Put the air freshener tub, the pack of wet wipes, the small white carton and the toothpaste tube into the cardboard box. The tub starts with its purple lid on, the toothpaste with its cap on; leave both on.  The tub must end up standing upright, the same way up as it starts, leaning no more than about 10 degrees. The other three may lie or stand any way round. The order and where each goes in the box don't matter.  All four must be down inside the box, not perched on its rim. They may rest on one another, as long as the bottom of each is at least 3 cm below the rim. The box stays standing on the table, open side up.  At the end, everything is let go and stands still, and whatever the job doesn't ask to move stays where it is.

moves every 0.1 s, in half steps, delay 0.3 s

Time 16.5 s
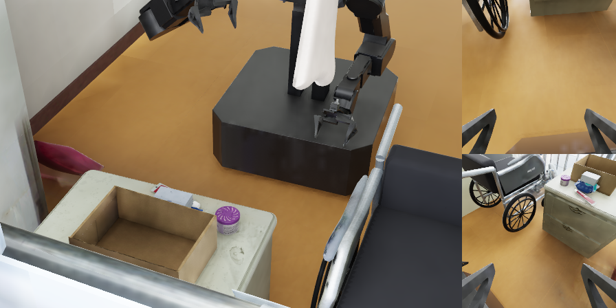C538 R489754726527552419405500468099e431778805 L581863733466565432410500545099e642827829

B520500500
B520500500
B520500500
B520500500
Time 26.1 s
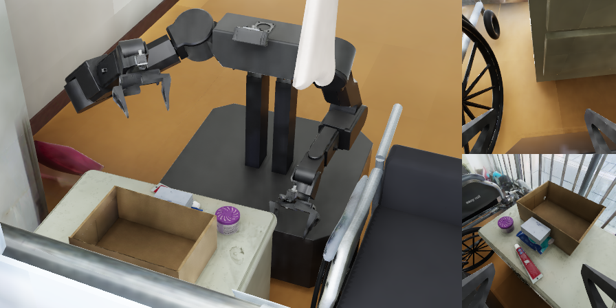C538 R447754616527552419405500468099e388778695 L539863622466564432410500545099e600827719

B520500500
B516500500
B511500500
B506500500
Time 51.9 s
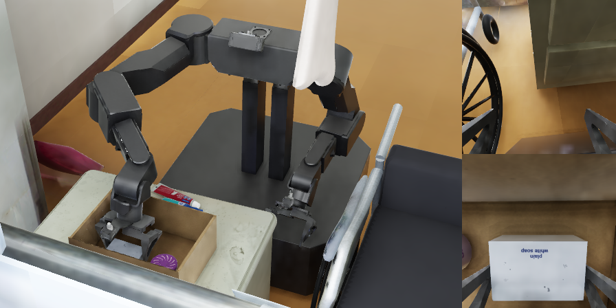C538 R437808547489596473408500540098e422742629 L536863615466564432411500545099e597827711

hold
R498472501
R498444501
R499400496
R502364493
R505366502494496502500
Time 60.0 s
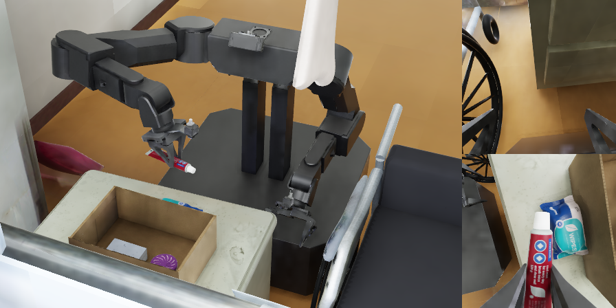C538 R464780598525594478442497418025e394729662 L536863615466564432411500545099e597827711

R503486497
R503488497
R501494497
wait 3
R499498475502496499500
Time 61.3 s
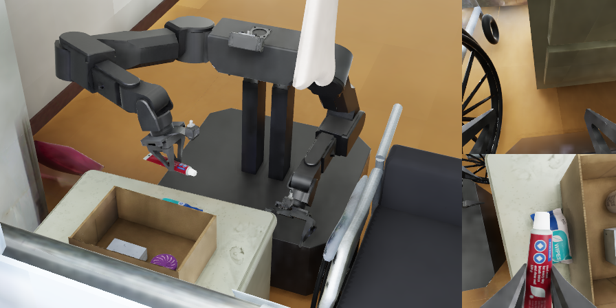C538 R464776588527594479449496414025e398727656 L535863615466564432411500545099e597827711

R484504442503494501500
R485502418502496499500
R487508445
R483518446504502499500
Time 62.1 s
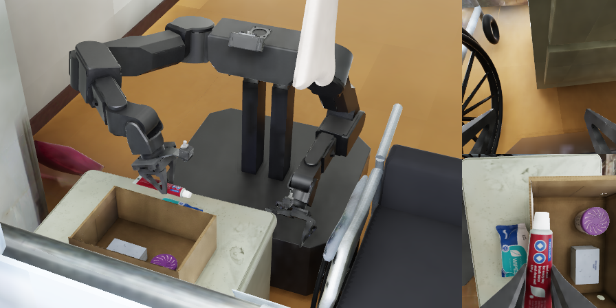C538 R462776564531593483459497409025e414727640 L535863615466564432411500545099e597827711

R477592475504504500500
R485598482505504502500
R493588494
R497582499
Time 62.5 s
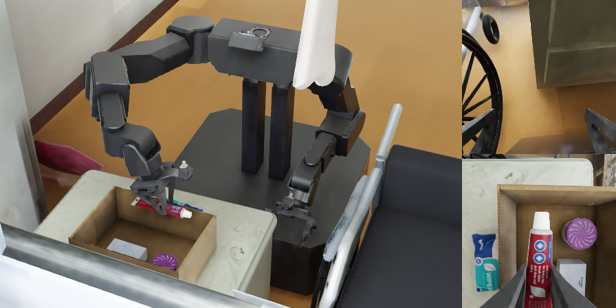C538 R461783554531594483461497408025e422730632 L536863615466564432410500545099e597827711

R495566504
R493558505
R493552505
R495552504
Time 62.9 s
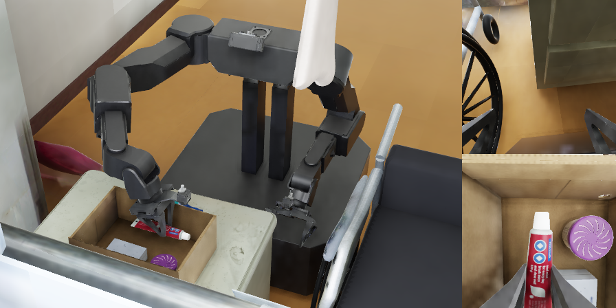C538 R460796552531594483460497408025e424738629 L536863615466564432410500545099e597827711

R496550506
R496544506
R496540506
R495540508
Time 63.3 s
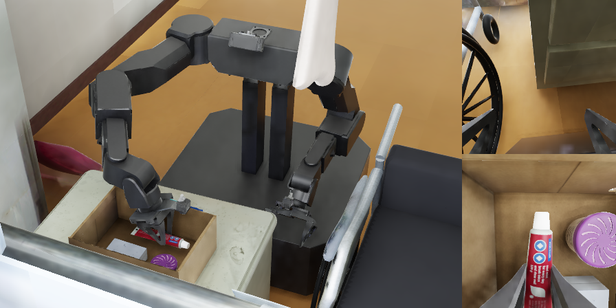C538 R460801551531594483459497409025e424741628 L536863615466564432410500545099e597827711

R497540508e497528499
R497540510
R501534508
R498524505
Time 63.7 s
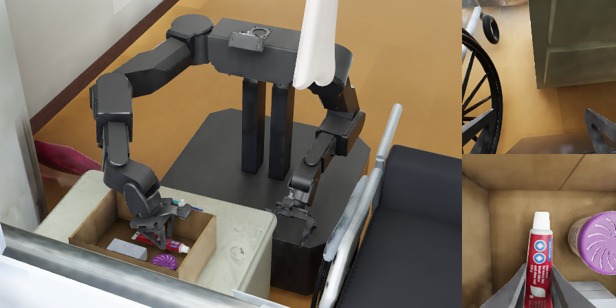C538 R460805551530594483460497409025e424743628 L536863615466564432410500545099e597827711

R498518505
R498518505
R498518505
R498518505
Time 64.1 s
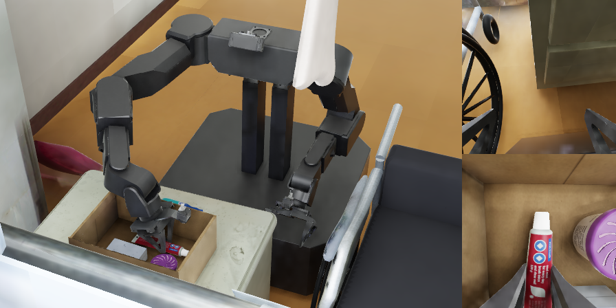C538 R460807552530594484459497409025e424745628 L536863615466564432410500545099e597827711

R500516504
R499510503
R499504503
hold
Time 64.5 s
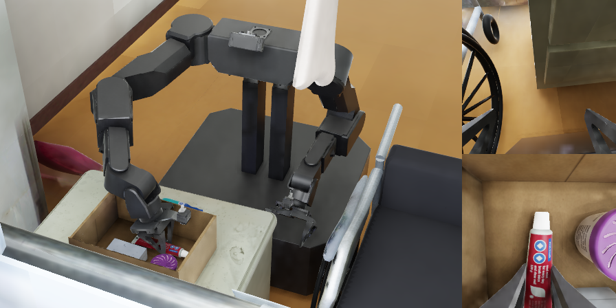C538 R459809552530594485460498409025e424746628 L536863615466564432410500545099e597827711

hold
R499502503500500500515
R500500500500500500515
R499500503500500500511
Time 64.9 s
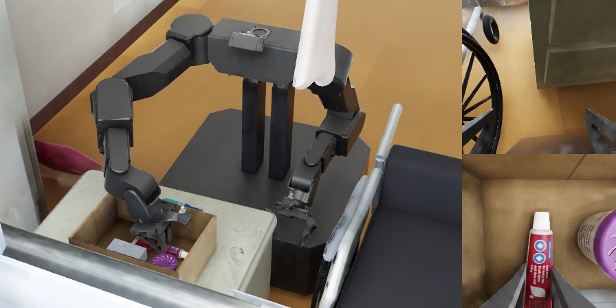C538 R459809552530594485460498409025e424746628 L536863615466564432410500545099e597827711

hold
hold
hold
hold
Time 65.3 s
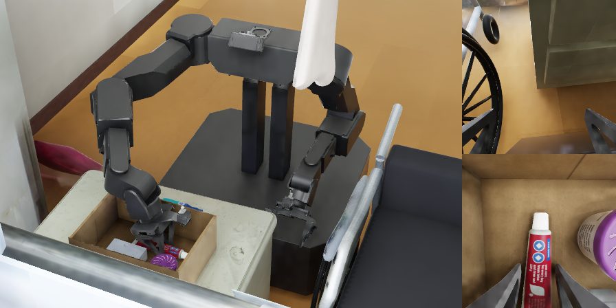C538 R459809552529594485459498409039e424746628 L536863615466564432410500545099e597827711

R503472501
R503444501
R503400497
R499364492
R496356500494500500500
R498368511
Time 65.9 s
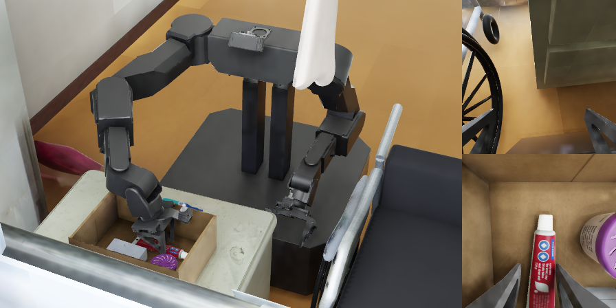C538 R461803553530595488460501409039e424742628 L536863615466564432410500545099e597827711

R498416539491500504540
R498452561488500507540
R501474585489492511537
R508482559492492507518
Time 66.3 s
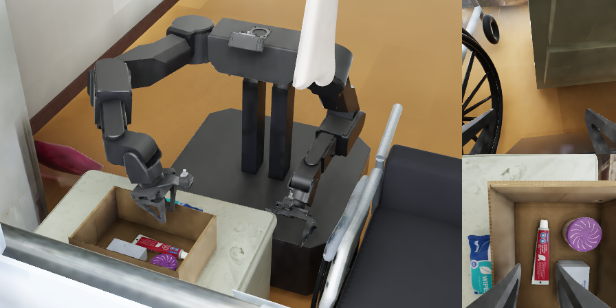C538 R461782554529594485459498409046e423732631 L536863615466564431410500545099e597827711

R515482561492492507507
R511488567488498509500
R505486586488494509500
R503488563492494507500
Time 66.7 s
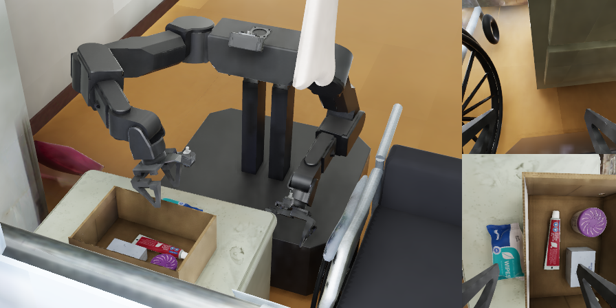C538 R461778566525595479459491409089e411727642 L536863615466564432411500545099e597827711

R505510547490494508500
R504526539488496509500
R504536548494496507500
R501536540496498506500
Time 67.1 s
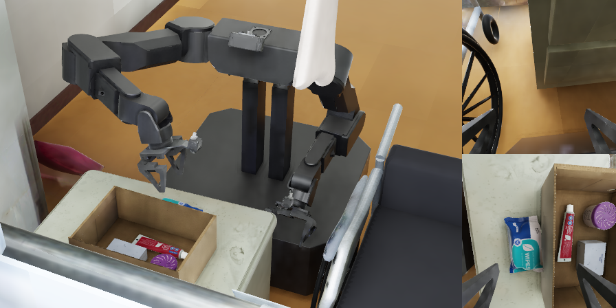C538 R463778577519594471461480410089e404726650 L535863615466564432411500545099e597827711

R500536532
R499530524499498503500
R492526514
R495526515501500502500
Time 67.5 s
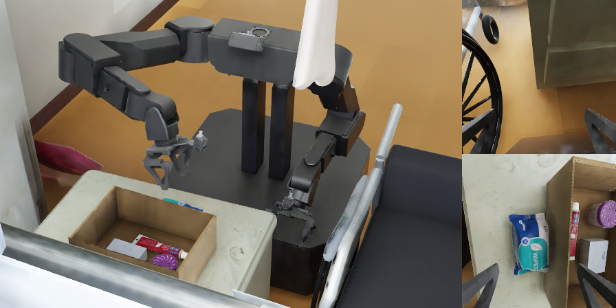C538 R464783583516593467463474411089e401727653 L535863615466564432411500545099e597827711

R491524510
R494522511501500502500
R491522510499502503500
R492522512
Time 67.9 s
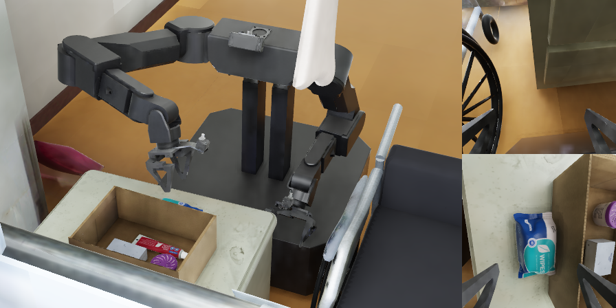C538 R464786585515592465464472411089e400729653 L535863615466564432411500545099e597827711

R494518511
R491512505
R491506504
R491506504
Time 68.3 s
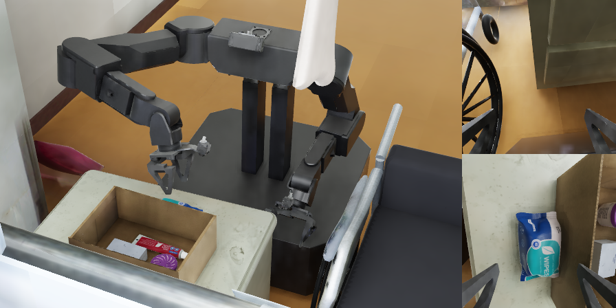C538 R465789586514592464464471411089e400730653 L535863615466564432411500545099e597827711

R491506504
R491506504
R493506503
R497504503
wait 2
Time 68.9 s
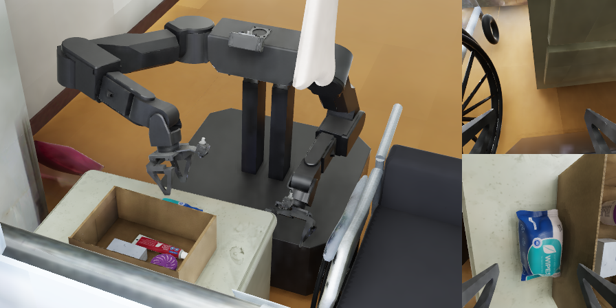C538 R464790586514592464464471411089e399730653 L535863615466564432411500545099e597827711

hold
hold
R498518488
R498536479499500503500
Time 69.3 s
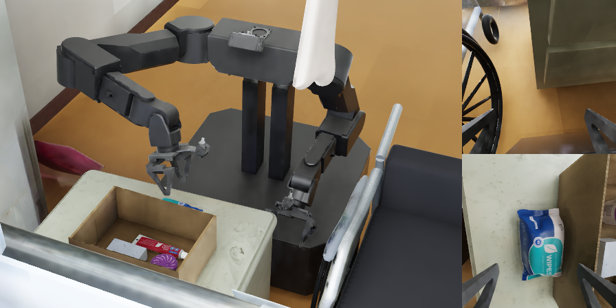C538 R464790586514592464464471411089e399731653 L535863615466564432411500545099e597827711

R497546475
R497544471
R503536475
R509534486
R507532491
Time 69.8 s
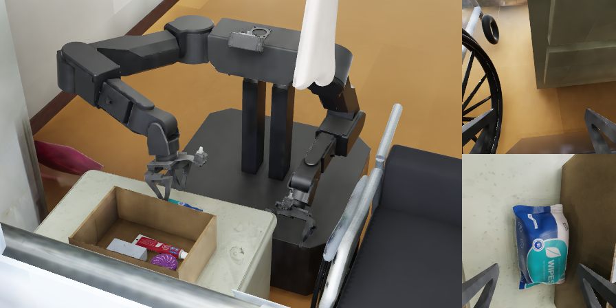C538 R462797584513592463464470412089e399735652 L535863615466564432411500545099e597827711

R507532491
R509532490
R509534490
R508524493503500501494
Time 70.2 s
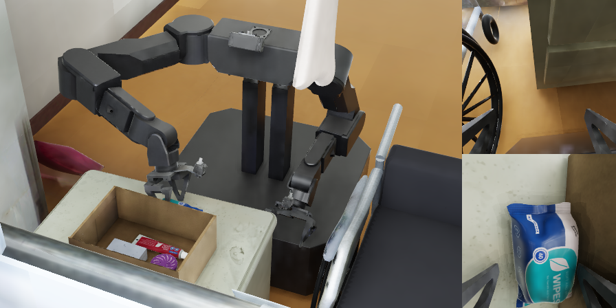C538 R462804583513592463464470412089e400738651 L535863615466564432411500545099e597827711

R508510493503500501494e506516489
R509500490500500500488e507510491
R510500487499500498488
R508498488500500500488
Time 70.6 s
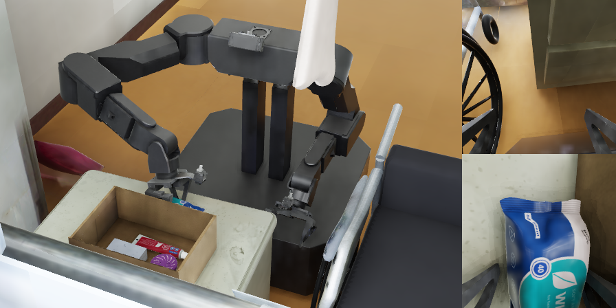C538 R462808583512592464464470412085e400741650 L535863615466564432411500545099e597827711

R506498487498500501488
R505496492498500501488
R502498495500500500488
R503498497500500500494
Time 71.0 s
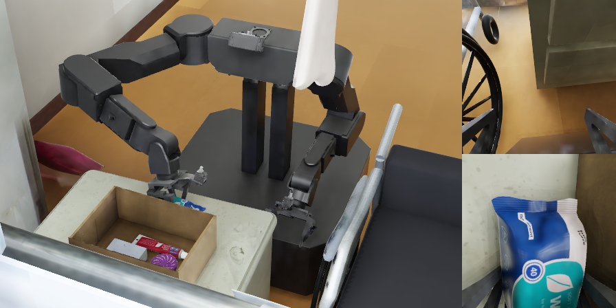C538 R462809583512593464464471412071e400742649 L535863615466564432411500545099e597827711

R501498497500502500494
R502472499500500500494
R503448503500500500504
R504408499
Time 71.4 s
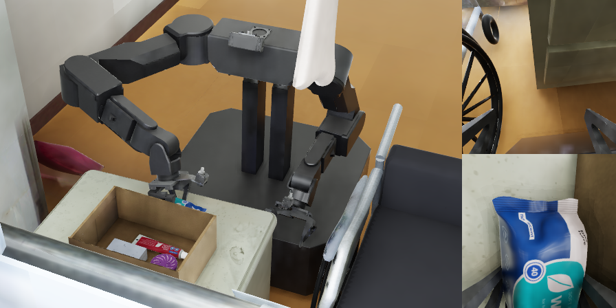C538 R463809582512593464464470412070e400741649 L535863615466564432411500545099e597827711

R505374496493498498500
R502362493491498499500
R499370496494500500500e498444522
R496386495e502452521
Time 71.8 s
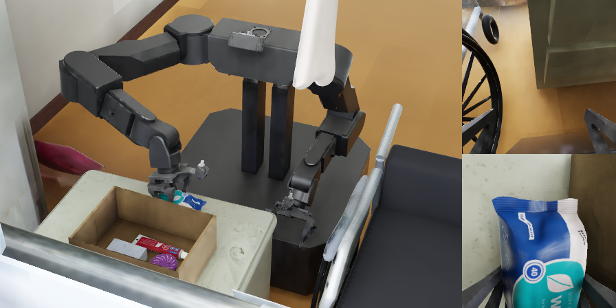C538 R463800583512594467463473411070e401737650 L535863615466564432411500545099e597827711

R496396491495502498500
R495432491
R499464492494502500500
R502490499
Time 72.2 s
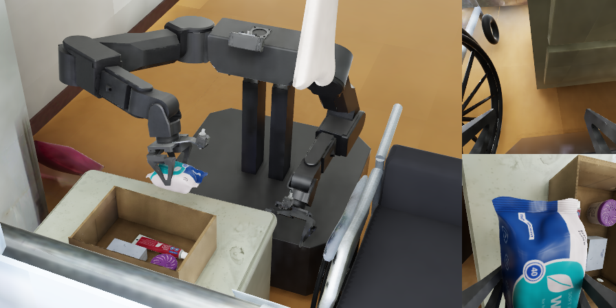C538 R463779584512593466464473411070e401728653 L535863615466564432411500545099e597827711

R503492501
R503492501
R503492501
R501492502
R501492502
R501494502
R500496500
hold
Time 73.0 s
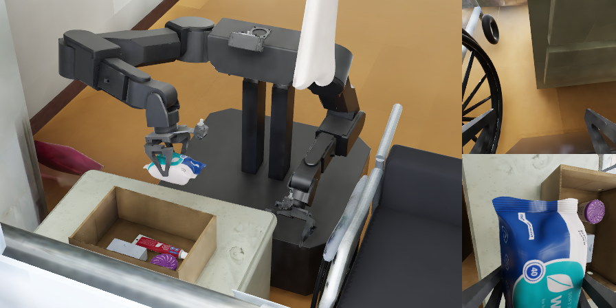C538 R463773582512593464463471412070e401724654 L535863615466564432411500545099e597827711

hold
R486498482
R473498463
R455496438499506498500
R446500429499508498500
R447504430501508497500
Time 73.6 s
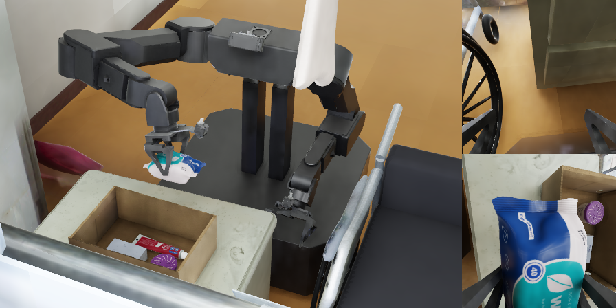C538 R462772581512593465466471411070e402724653 L535863615466564432411500545099e597827711

R448508432501508497500
R443512430502508499500
R444516434504508499500
R443518432501510497500
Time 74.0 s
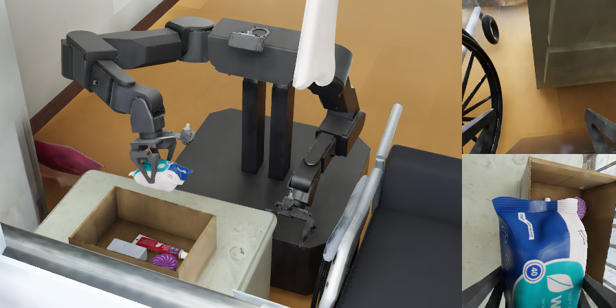C538 R455769570513592463466469411070e405723650 L535863615466564432411500545099e597827711

R442520433502510499500
R443522436504510499500
R447542441504510499500
R451562450504510499500
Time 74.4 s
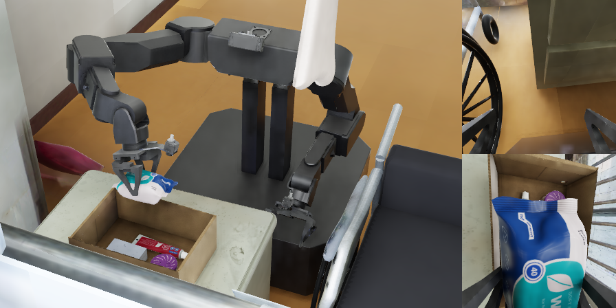C538 R445769557513592463465469411070e411724644 L535863615466564432411500545099e597827711

R457572461505508496500
R472578477503506497500
R482574488502506499500
R491574499
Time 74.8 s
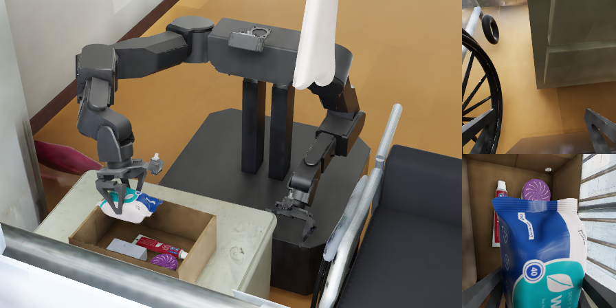C538 R438776547513592463464470412070e416728637 L535863615466564432411500545099e597827711

R494558502
R497550503
R494544502
R495546504
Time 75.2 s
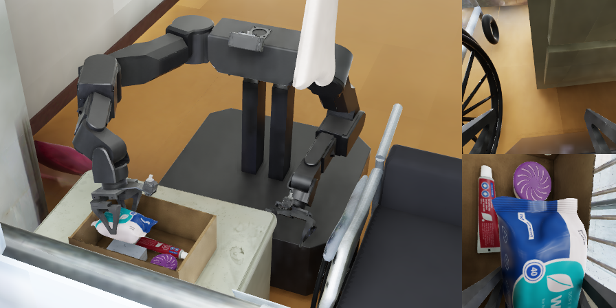C538 R436786545512592463462470413070e417733635 L535863615466564432411500545099e597827711

R496544506
R496540506e493530498
R498536505e493528498
R502534506
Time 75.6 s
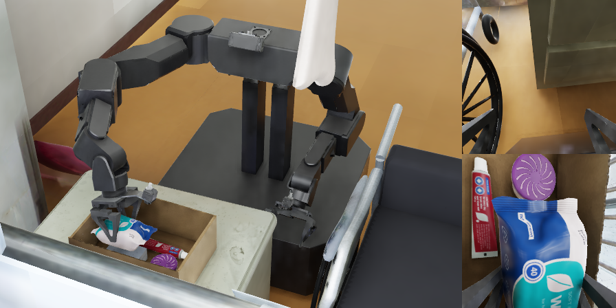C538 R436790545512592462462469413070e417735634 L535863615466564432411500545099e597827711

R498534507
R498532507
R498530507
R498524507
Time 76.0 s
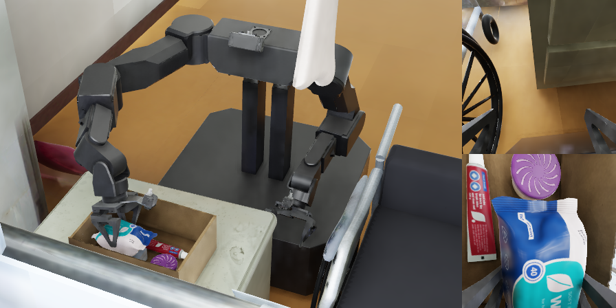C538 R435794545512592463461470413070e416738634 L535863615466564432411500545099e597827711

R498520507
R498518507
R498518507
R498518507
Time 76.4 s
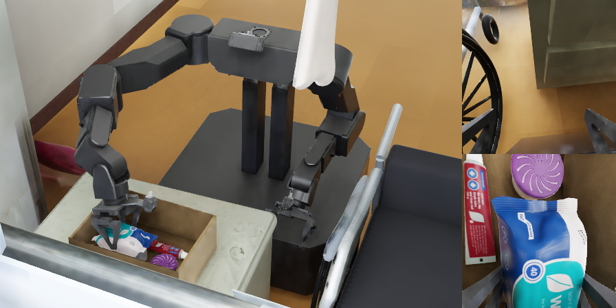C538 R435796544512592463461470413070e416739634 L535863615466564432411500545099e597827711

R500516504
R499508503
hold
hold
hold
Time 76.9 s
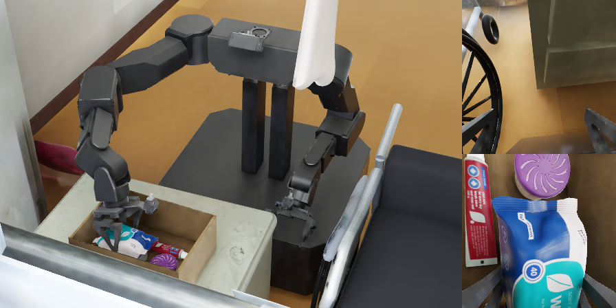C538 R436798545512592464462471412070e416740634 L535863615466564432411500545099e597827711

R500500500500500500520
R500500500500500500520
R500502500500500500514
hold
hold
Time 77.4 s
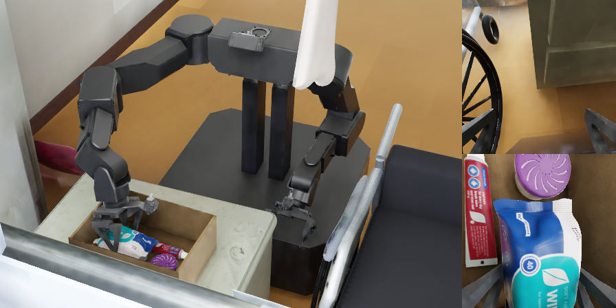C538 R436798545512592464462471412081e416740634 L535863615466564432411500545099e597827711

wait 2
R500478506
R500456511
R501424513
R488394513
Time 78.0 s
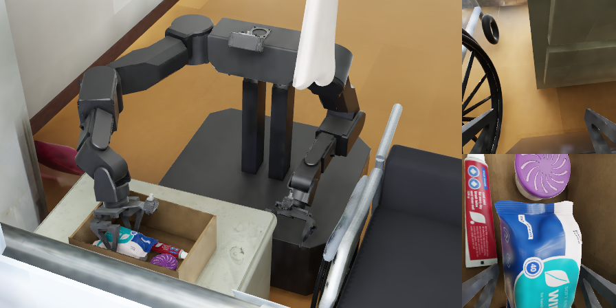C538 R436798546511593465462471412089e416739634 L535863615466564432411500545099e597827711

R485378517496502500500
R488378520
R491402514
R489424511e492470518
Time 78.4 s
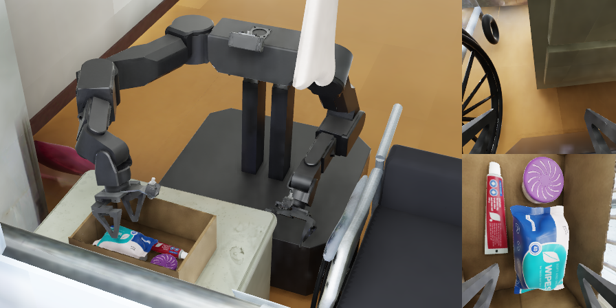C538 R437785548512593466462472412089e415734636 L535863615466564432411500545099e597827711

R488462509e492490512
R493480503496502495500
R490492502
R491494504
